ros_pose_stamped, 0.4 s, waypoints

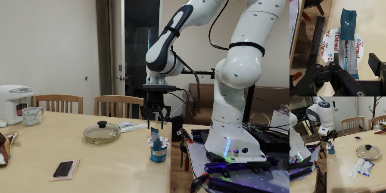R 292 10 139, -6 37 -93, 99 17 0, 55. Camera 252 618 420, 14 -96 -23, -99 -15 2
pose: {position: {x: 0.2919, y: 0.0105, z: 0.1394}, orientation: {x: -0.633, y: -0.751, z: -0.123, w: 0.145}}
gripper: {position: 0.0550}

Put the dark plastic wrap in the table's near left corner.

pose: {position: {x: 0.2909, y: 0.0097, z: 0.0946}, orientation: {x: -0.628, y: -0.754, z: -0.123, w: 0.147}}
gripper: {position: 0.0544}
